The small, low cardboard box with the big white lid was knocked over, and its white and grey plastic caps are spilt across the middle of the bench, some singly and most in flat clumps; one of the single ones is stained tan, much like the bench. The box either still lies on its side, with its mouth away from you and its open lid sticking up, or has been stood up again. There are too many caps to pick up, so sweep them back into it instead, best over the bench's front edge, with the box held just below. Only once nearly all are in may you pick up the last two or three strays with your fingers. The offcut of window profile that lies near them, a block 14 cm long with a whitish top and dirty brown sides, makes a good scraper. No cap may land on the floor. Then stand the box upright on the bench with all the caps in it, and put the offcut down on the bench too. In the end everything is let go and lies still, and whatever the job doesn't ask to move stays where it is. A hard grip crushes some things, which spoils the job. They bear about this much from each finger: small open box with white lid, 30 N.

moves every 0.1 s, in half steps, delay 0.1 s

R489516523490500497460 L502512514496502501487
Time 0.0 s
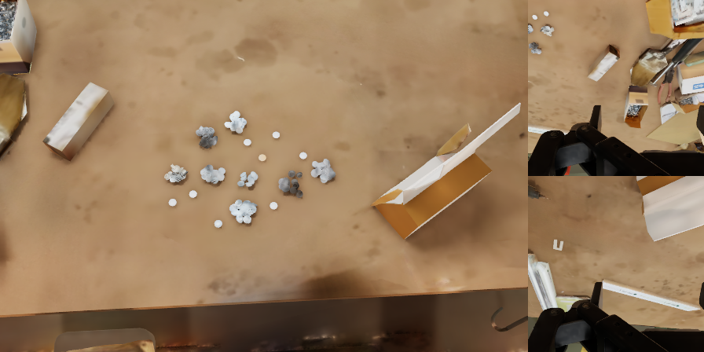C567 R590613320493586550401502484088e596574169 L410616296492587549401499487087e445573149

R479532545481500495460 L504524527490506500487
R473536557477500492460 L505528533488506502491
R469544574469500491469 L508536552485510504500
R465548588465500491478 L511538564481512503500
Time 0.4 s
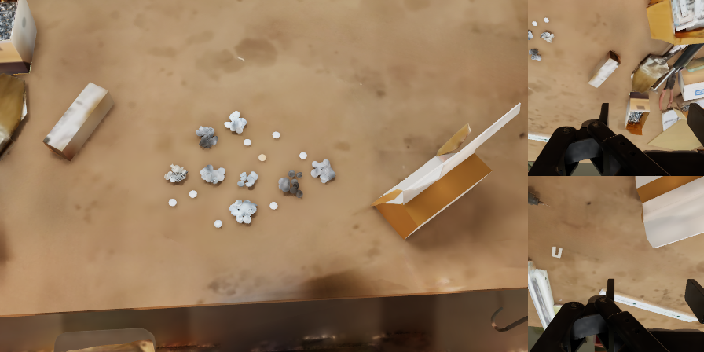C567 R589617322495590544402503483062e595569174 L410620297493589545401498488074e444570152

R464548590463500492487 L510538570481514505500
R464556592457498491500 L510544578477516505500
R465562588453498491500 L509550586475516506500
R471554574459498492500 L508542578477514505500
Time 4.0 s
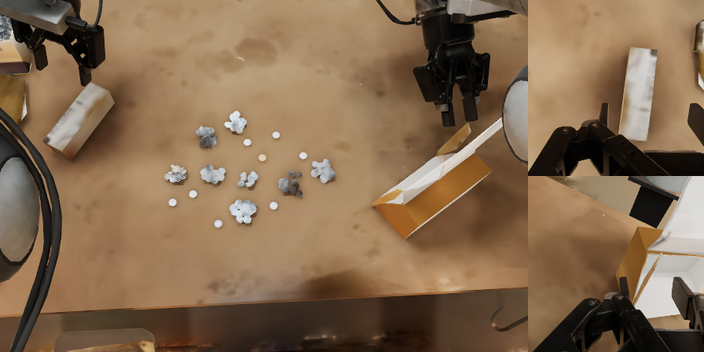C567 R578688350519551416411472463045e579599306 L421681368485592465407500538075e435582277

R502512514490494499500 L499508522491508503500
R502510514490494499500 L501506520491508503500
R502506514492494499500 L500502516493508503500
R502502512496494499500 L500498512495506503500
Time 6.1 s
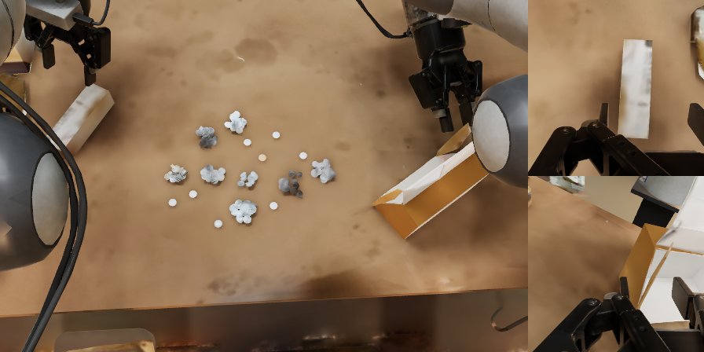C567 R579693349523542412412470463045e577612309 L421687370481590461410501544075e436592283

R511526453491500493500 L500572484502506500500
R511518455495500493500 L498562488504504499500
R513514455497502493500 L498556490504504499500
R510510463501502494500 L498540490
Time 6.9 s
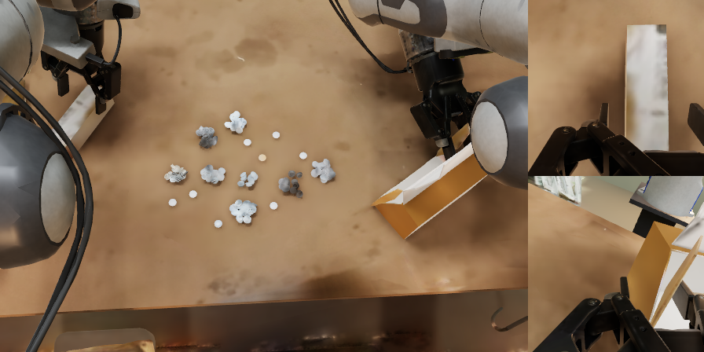C567 R581700340525533409412469465045e577612309 L421703368480590461412501548075e436595284

R508500471505502495500 L495528495
R508502471505502495500 L493528495
R508502471505502495500 L493528495
R508502473505502495500 L493526495
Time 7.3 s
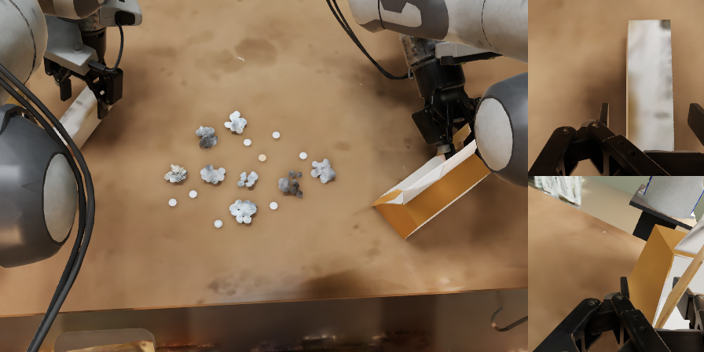C567 R582700338526532409412469465045e577610309 L421707367480590461412501548075e436596284

R506500477505502495500 L495518495
R505498482505502495500 L494512497
R504498484507504495500 L494508497
R504498488507504495500 L494506497
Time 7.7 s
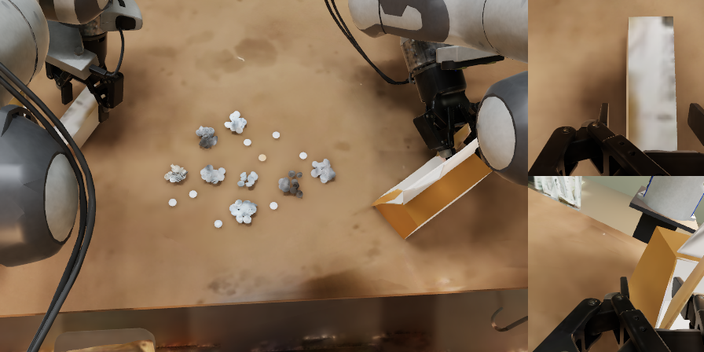C567 R583701336526531408412469465045e577609309 L421708367480590460412502548075e436597285

R504498488507504495500 L494506497
R502496486505502495500 L495504495
R501498482 L497500493
R499502482 L499494494
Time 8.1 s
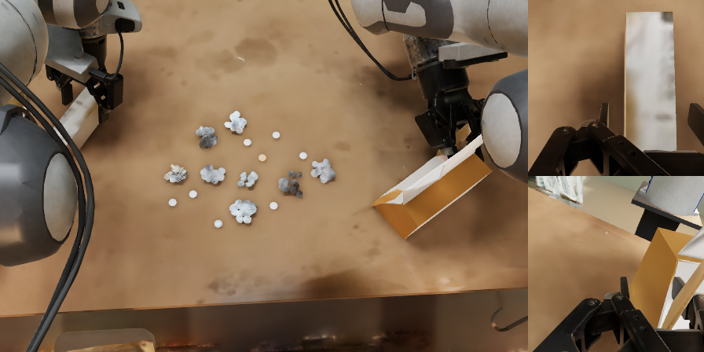C567 R583700337526534410411472464045e578606308 L420710367480590462412501548075e436596285

R498506484 L501492494
R498508490 L501490496
R497506495 L500494498
R496502501
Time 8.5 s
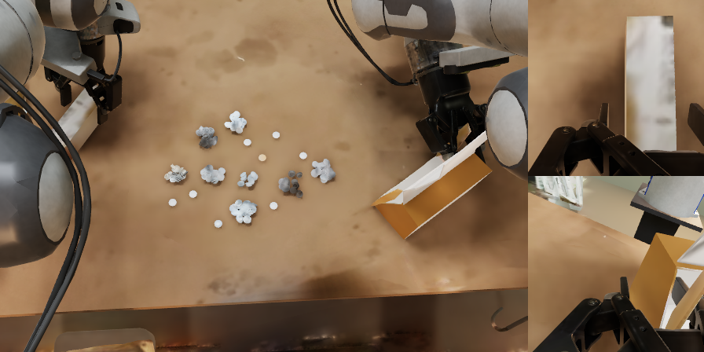C567 R583700334526533409411473464045e578604308 L420709367480591462412501548075e436595284

R495500503
R497500506 L500504500
R497500506 L500504502
R499500506 L502504502
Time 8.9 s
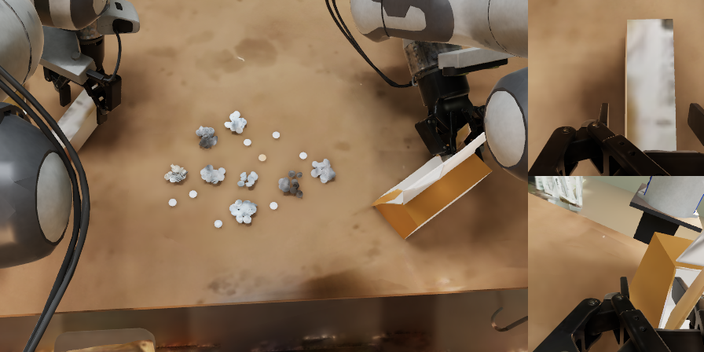C567 R583700334526533409411473464045e577604308 L420709366480590462412501548075e436595284

R499500506 L502502502
R499500506 L502502502
R499502504 L502502502
L502502502
hold
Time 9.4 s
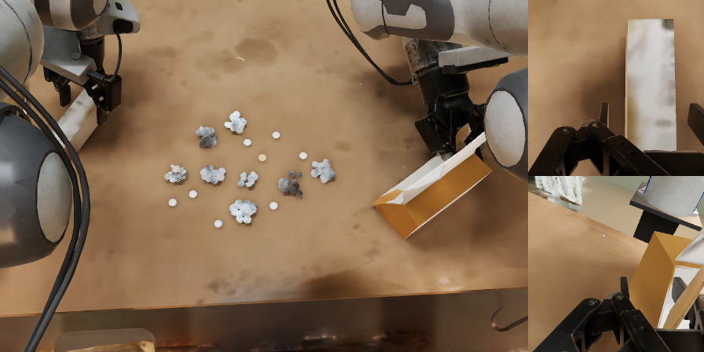C567 R583700335526534409411473464045e577604308 L420709366480590462412501548075e436595284

hold
hold
hold
hold
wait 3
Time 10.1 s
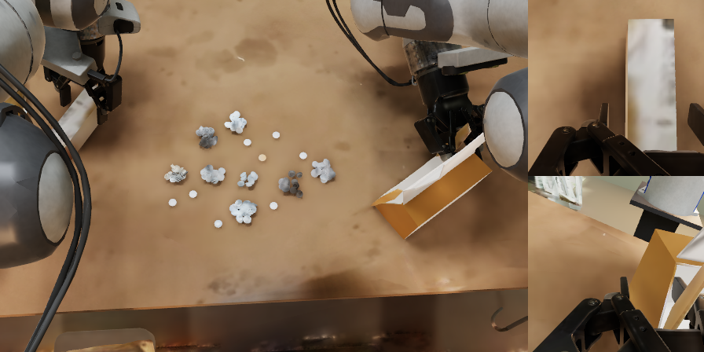C567 R583701335526533409411473464045e577605308 L420709366480590462412501548075e436595284

R500496500
R500494500
R500496498
hold
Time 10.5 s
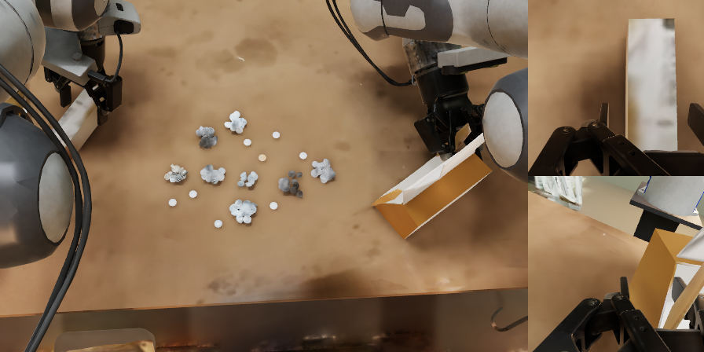C567 R583701335526533409411473465045e577605308 L420709366480590462412501548075e436595284

hold
hold
R500498498500500502472 L499500504500500500460
R500500498500500502472 L500500502500500500460
R500500500500500502475 L500500500500500500460
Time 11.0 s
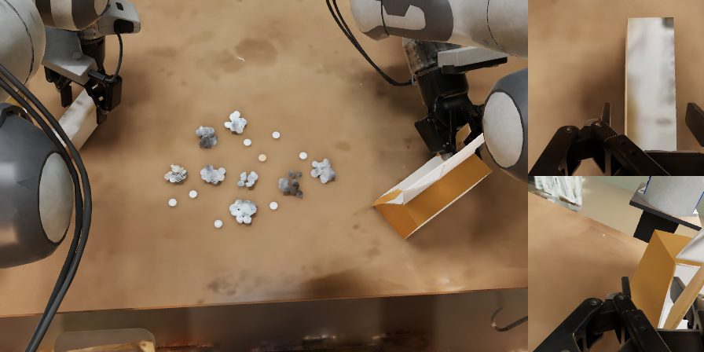C567 R583700335526533409411473465037e577605308 L420709367480590462412500548066e436595284

R500500500500500502484 L500500500500500500460
R500500500500500502494 L500500500500500500460
L500500498500500500460
L500500498500500500460
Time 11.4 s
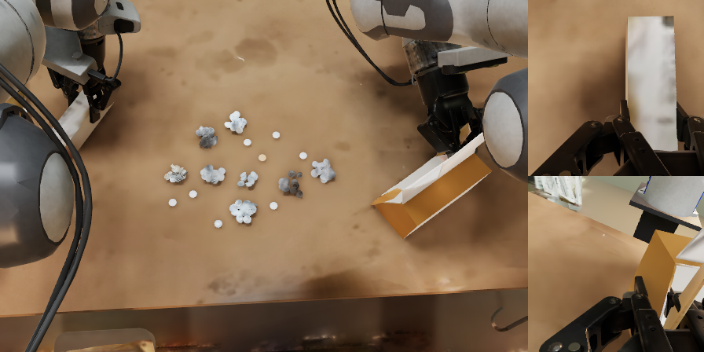C567 R583700335526533409411472465017e577605308 L420709367480591463412500548041e436595284

L500500498500500500460
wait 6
R504498499509502505500
R509498497518502513500
R511498496530504519500 L500476498
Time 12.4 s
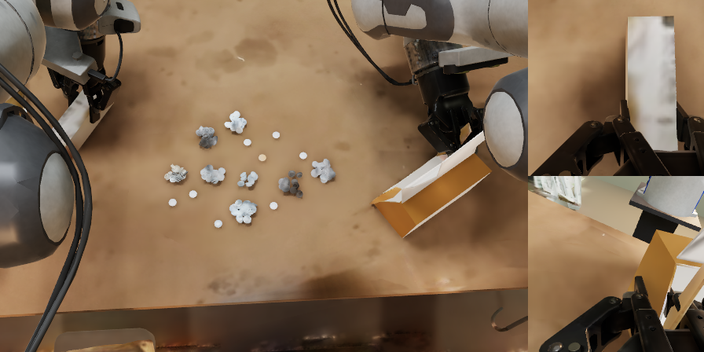C567 R583701335525534409411471465017e578604307 L420709367480591463412500548041e436595284

R514490488535504521500 L500450498
R511484479535504521500 L506420499500492500490
R508482473535502521500 L510396498500484500490
R504484470528500516500 L513404494498484500490
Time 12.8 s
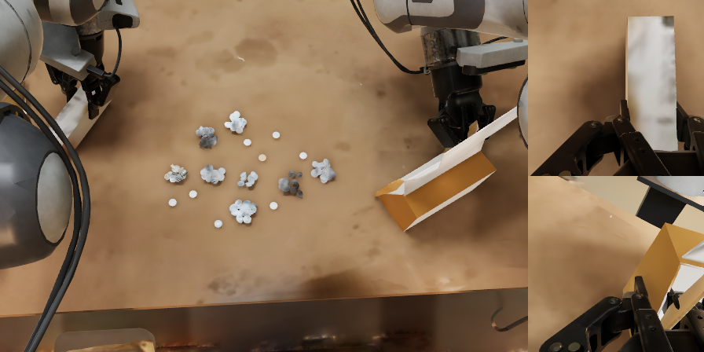C567 R585701337518549415413468463017e581594304 L420705368480591463412500547041e436594283

R503488468528500516500 L523428493496472499490
R503494468530500519500 L531458495496460499490
R502498470533502521500 L537480495496450497490
R503498468535502523500 L540492500496444497490
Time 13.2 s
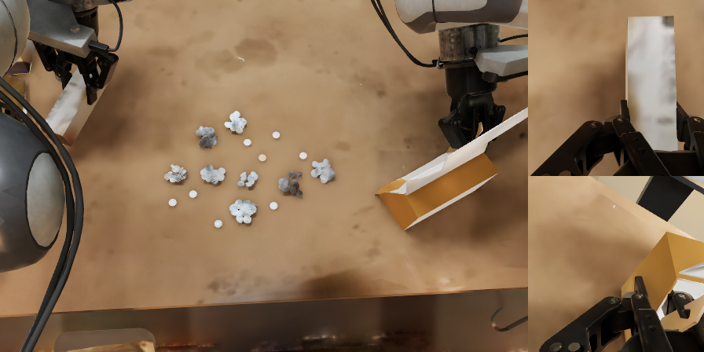C567 R586700336512562423416466459017e585581297 L424695367487591461405499531041e436591282

R503500468537502524500 L540498504496442497490
R503502466537502524500 L539500508496442497490
R501504466537502524500 L539500510496442497490
R501506466535504523500 L539498510496442497490
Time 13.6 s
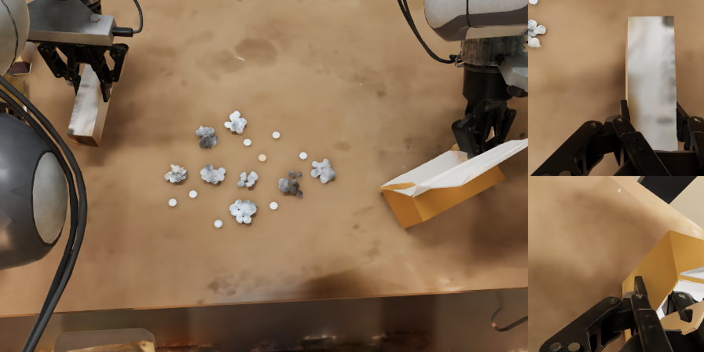C567 R587700335504573432418463456017e588572290 L429696368497591459400499506041e435593283

R499508465535504523500 L539496510496442497490
R499510467535504523500 L539494510496442497490
R497512465537504522500 L539494510497442495490
R497514465537506522500 L539494510497442495490
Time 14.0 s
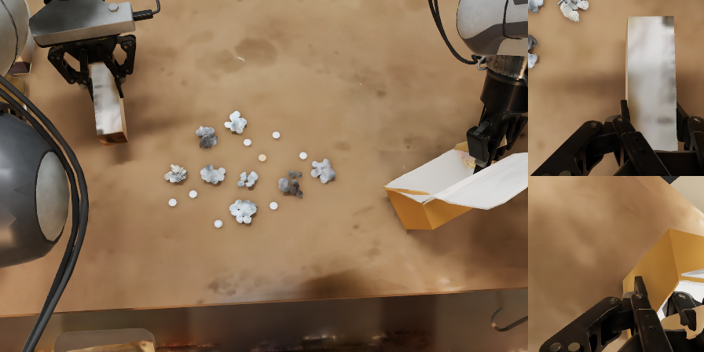C567 R588700333493583444421461453017e592564281 L435697369508591460403499477041e435594284

R499512464535506521500 L537496512499442496490
R501508464535508520500 L536498514501442496490
R503506464535508520500 L537500510500442498490
R503504464536508518500 L540500506500442498490
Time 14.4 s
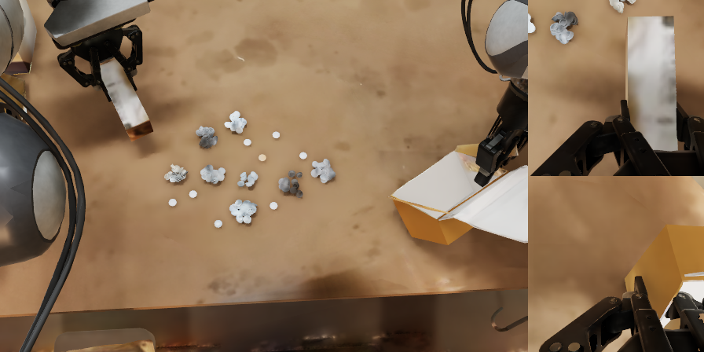C567 R589702331480589458423460451017e594559274 L440697371520591463413499451041e434594284

R505500466536506518500 L540496502500442498490
R505498468536506518500 L541490498501442496490
R503498468536508518500 L541484496500442498490
R504496470536508518500 L539482494500442498490
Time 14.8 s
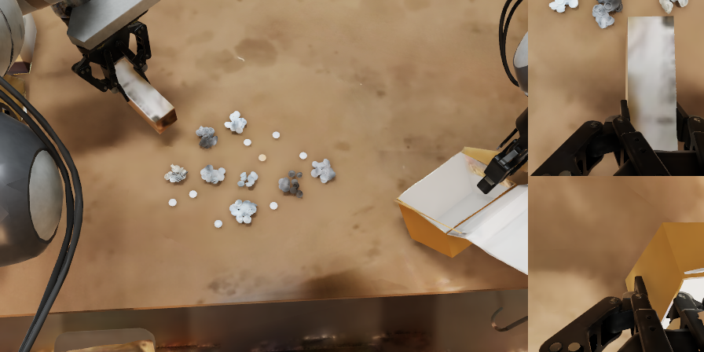C567 R590703329468591474425459449017e596555267 L446700373530591470431499428041e434592283

R506496471534508517500 L542482492500442498490
R508494473534506517500 L542484492500442498490
R508494477525504510500 L530482488500458498490
R507494479523502508500 L526482486500462500490
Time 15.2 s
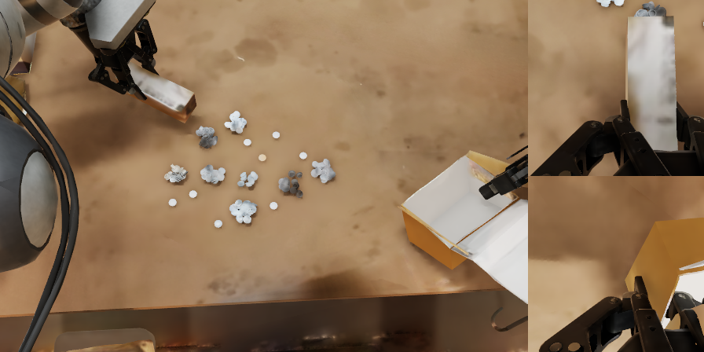C567 R590703327456589490427458447017e597553262 L451700375537591480453500412041e435588280

R505494481521502507500 L524482487500464500490
R503494482521504507500 L524482491500464500490
R505496481516502502500 L520482491500474498490
R507498481510500498500 L518484491502474498490
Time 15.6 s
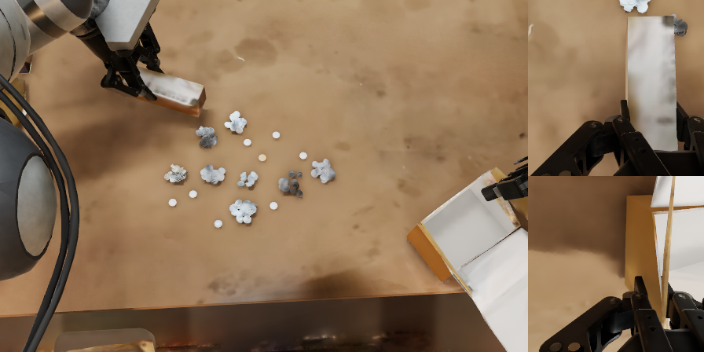C567 R590702326449586501428458445017e597552260 L455701375540591487471499404041e437584278

R505500482507498495500 L519484493502474498490
R502500484505498495500 L521484493502470498490
R502500484505498495500 L521482493500472500490
R502500484503498494500 L516482490500480500490
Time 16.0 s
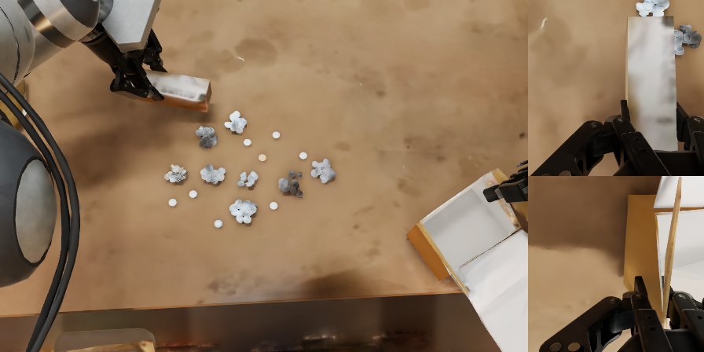C567 R590702326449586502428459444017e597552259 L457701375541591492482499402041e438582277

R502500488 L509480491500488500490
R503498494 L505480491502492498490
L503482492
L503482492
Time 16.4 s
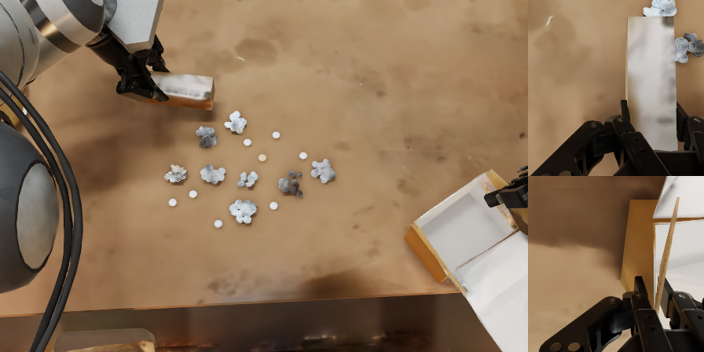C567 R591702324451587503428461443017e597551257 L458701375541591494487499401041e439581276

L505482493
L505482495
L505486497
L503494496
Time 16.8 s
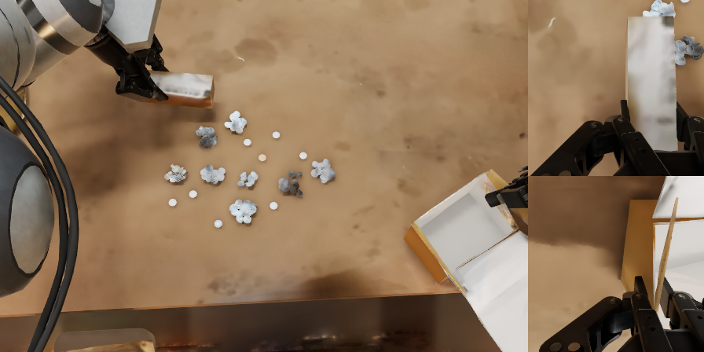C567 R591702324451587503427461443017e596551257 L458699375542591495489500401041e439579275

hold
L502504500
L502504502
L501504504
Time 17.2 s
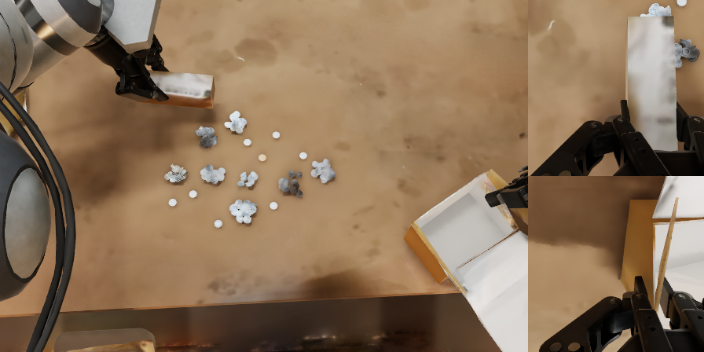C567 R591702324451587503427461443017e596551257 L458698374542591495489500401041e439578274

L499502504
L499502504
L499502504
L499502504
L499502504
L499502504
L499502504
L499502504
L499502504
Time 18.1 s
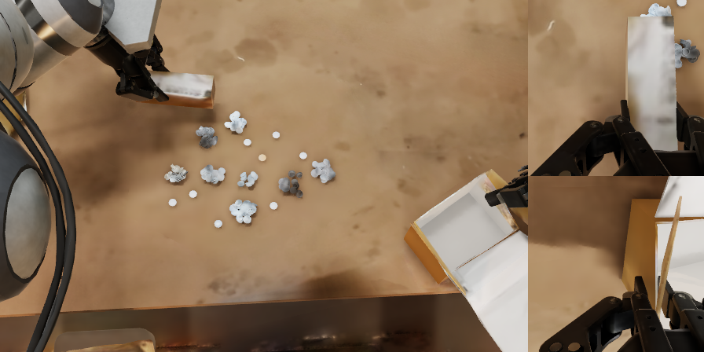C567 R591702324451587503428461443017e597551257 L459698374542591495489500401041e439578274

L499502504
L499502504
L499502504
R503506494500502498510 L499502504
R508512489501504494510 L499502504
R513522484501506490508
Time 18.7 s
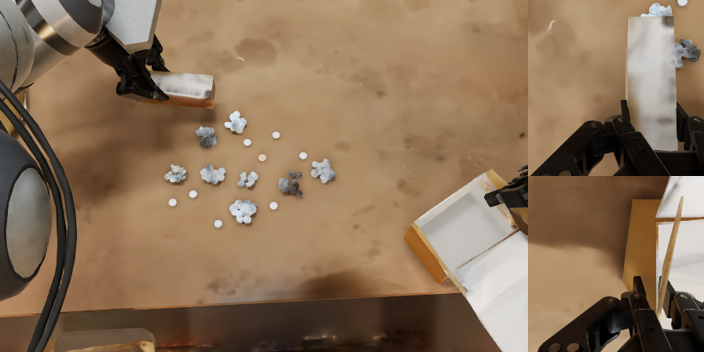C567 R591702324451587503428461443027e597551258 L459699374542591495489500401041e439579274

R515526480502508488500
R511526479502508488500
R505520482503506490500
R502516486503504490500
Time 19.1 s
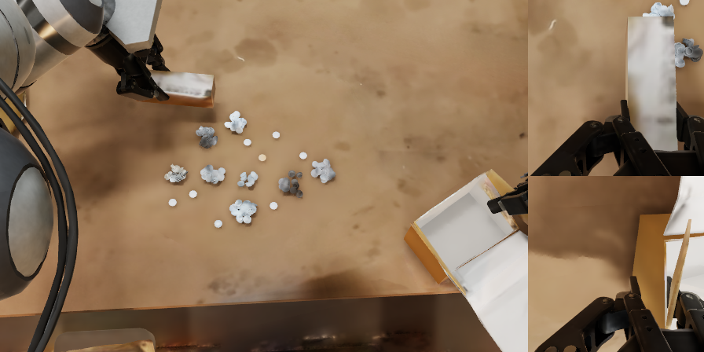C567 R594705323455589504425464445027e597552258 L459699374542591495489500401041e439579275

R502516486503504490500
R502518486503504490500
R502518484503506490500
R502518484503504490500
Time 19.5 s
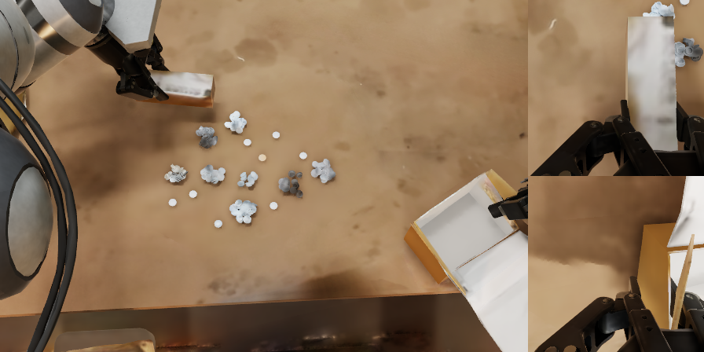C567 R595707321458591505423467446027e597552259 L458699374542591495489500401041e439579275

R500514488503504492500
R498508490503502494500
R497506493503502494500
R497504493
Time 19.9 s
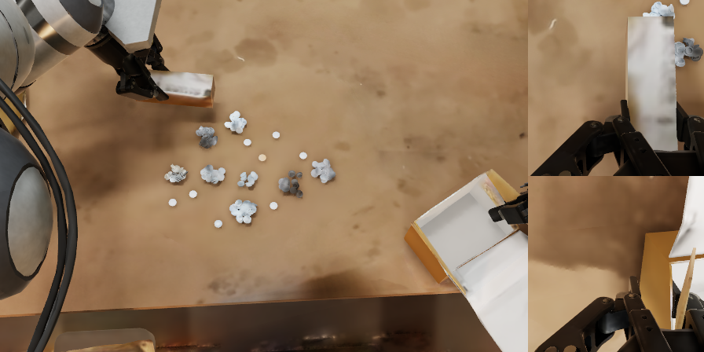C567 R595709320460591506421468447027e597552259 L458699374542591495489500401041e439579275

R497504493
R497504493
R495502493
R497500495
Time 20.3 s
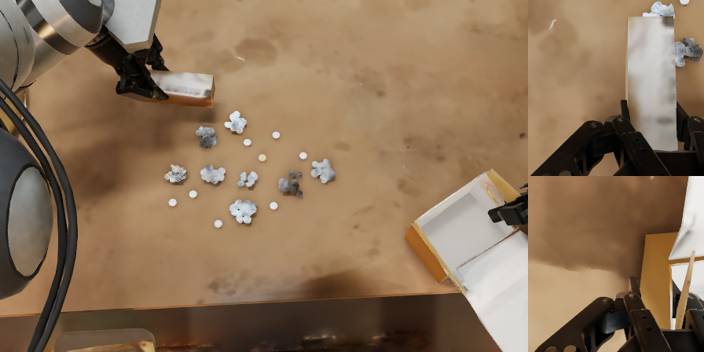C567 R595709320461592506420470447027e596552259 L458699374542591495489500401041e439579275

hold
R500496500
R502496500
R500496500
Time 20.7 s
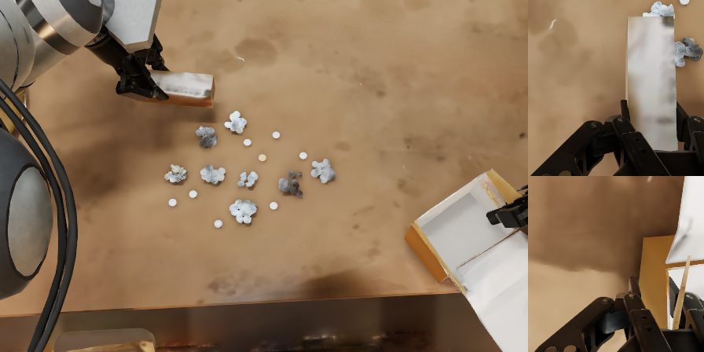C567 R595710320462592507420471447027e596552260 L458699374542591495489500401041e439579275

R500496500
R500496500
R500496500
R500496500
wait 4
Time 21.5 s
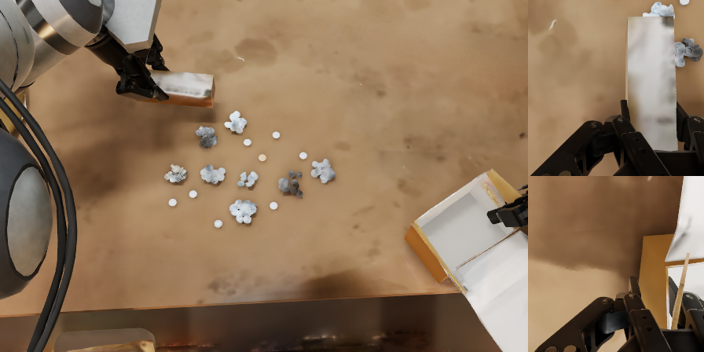C567 R595709320462592507420471447027e596552259 L458699374542591495489500401041e439579275

hold
hold
R500500500500500502487
R500500500500500502487
R500500500500500502490
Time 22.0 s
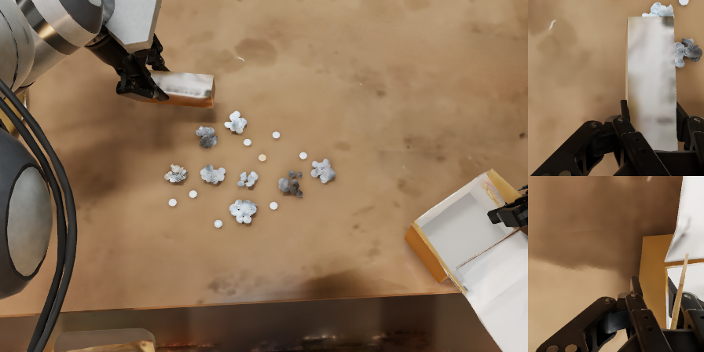C567 R595709320462592507420471447015e596552259 L458699374542591495489500401041e439579275

hold
hold
hold
hold
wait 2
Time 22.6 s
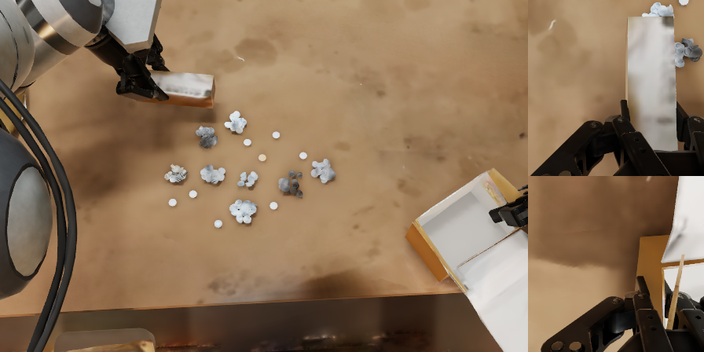C567 R595709320462592507420471447014e596552259 L458699374542591495489500401041e439579275

hold
hold
R502500502497500508500
R503498505492500513500
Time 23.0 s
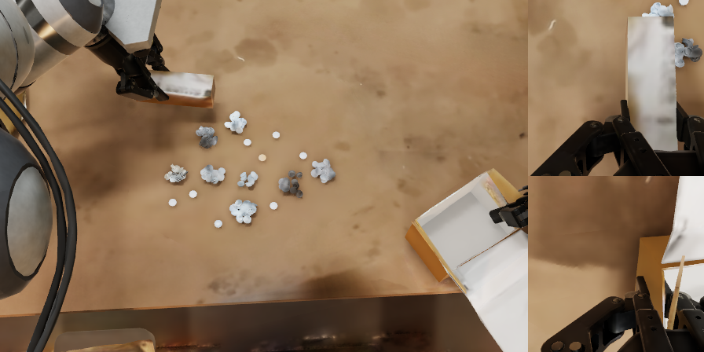C567 R595709319461592507420470447014e596552259 L458699374542591495489500401041e439579275

R505498505489500519500
R511500508485498520500
R511496508485500516500
R509492507486500510500
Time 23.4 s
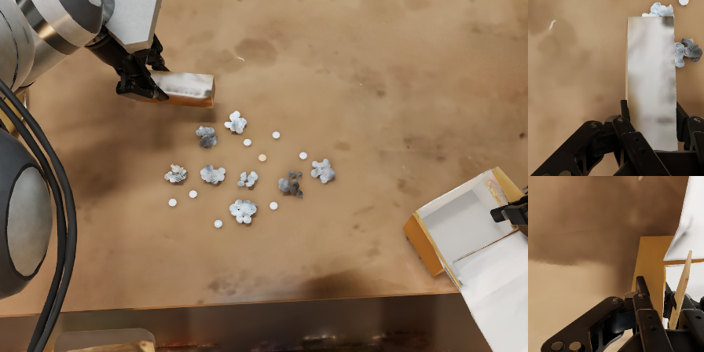C567 R594707319452588504424461448014e598552259 L458699374542591495489500401041e439579275

R505480507489502504500
R501464504492502501500
R501452504494502497500
R502438502497502495500
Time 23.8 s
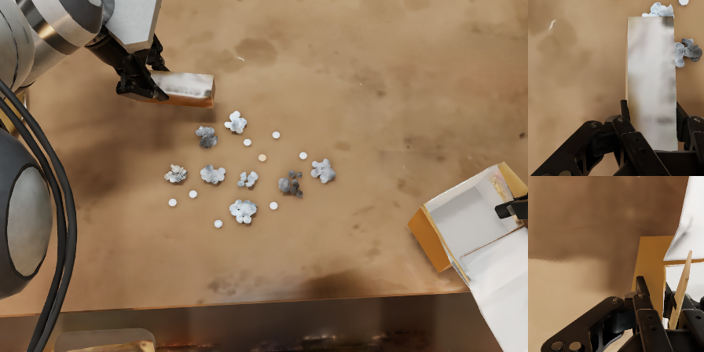C567 R595704320449586501426457448014e599552258 L458699374542591495489500401041e439579275

R502450500497502493500
R501464494497504495500
R500482488495504495500
R500494486492502497500
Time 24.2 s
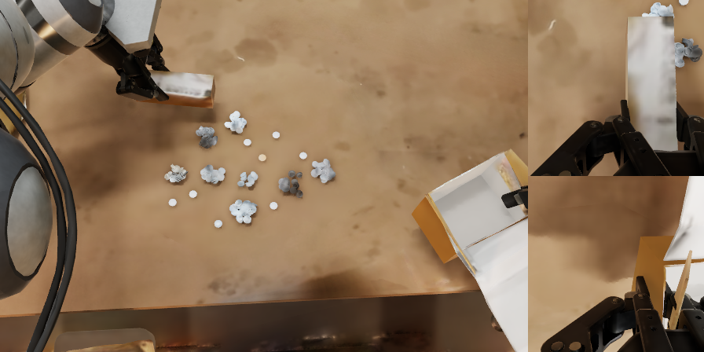C567 R595698322449586503426458448014e597550253 L458699374542591495489500401041e439579275

R500500486492502497500
R502500488492502497500
R501500492494502497500
R499498496
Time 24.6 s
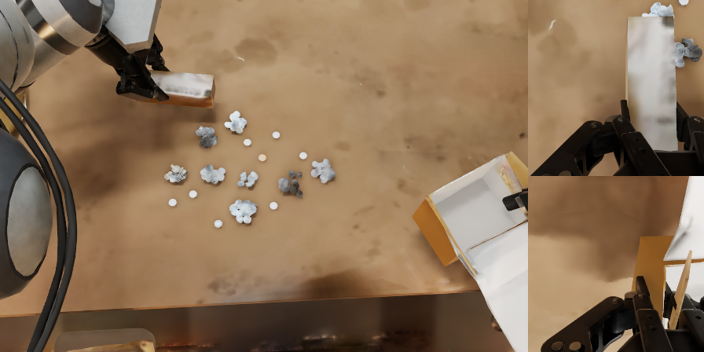C567 R596698320450587501425457449014e597549252 L458699374542591495489500401041e439579275

R498496498
R498496500
hold
hold
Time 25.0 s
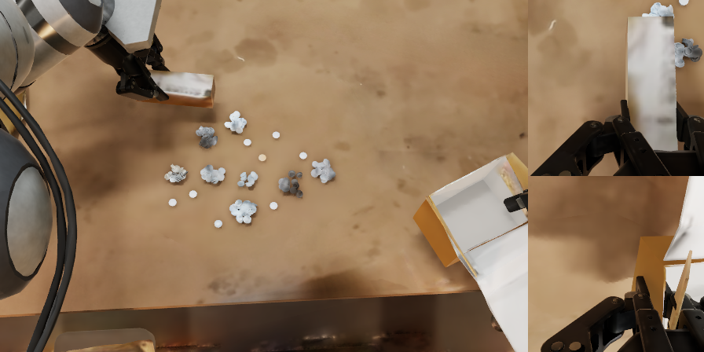C567 R596697320451587500425457450014e596549251 L458699374542591495489500401041e439579275

hold
hold
hold
hold
